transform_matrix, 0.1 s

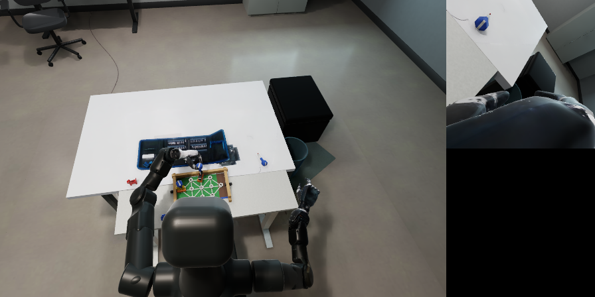R 453 -498 139, 92 14 -36, 37 -55 74, 29, tips -33 87 168, -36 138 179, -33 94 115, -52 94 112, -70 99 108. L 550 41 154, -41 -54 -73, 90 -35 -25, 31, tips 3 88 164, 5 143 177, 14 99 111, 32 102 111, 50 107 111. Camera -87 -48 1237, 57 -3 -82, -3 -100 2
right matrix: 0.094 0.373 0.923 0.453 0.821 -0.554 0.140 -0.498 0.563 0.745 -0.358 0.139; gripper: 0.029; thumb: -0.033 0.087 0.168; index: -0.036 0.138 0.179; middle: -0.033 0.094 0.115; ring: -0.052 0.094 0.112; little: -0.070 0.099 0.108
left matrix: 0.120 0.903 -0.413 0.550 0.766 -0.349 -0.540 0.041 -0.631 -0.252 -0.733 0.154; gripper: 0.031; thumb: 0.003 0.088 0.164; index: 0.005 0.143 0.177; middle: 0.014 0.099 0.111; ring: 0.032 0.102 0.111; little: 0.050 0.107 0.111

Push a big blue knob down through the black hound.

right matrix: 0.094 0.372 0.923 0.453 0.821 -0.553 0.140 -0.498 0.563 0.745 -0.358 0.139; gripper: 0.034
left matrix: 0.118 0.904 -0.412 0.549 0.773 -0.344 -0.533 0.042 -0.624 -0.256 -0.739 0.149; gripper: 0.022; thumb: 0.003 0.088 0.165; little: 0.050 0.107 0.110
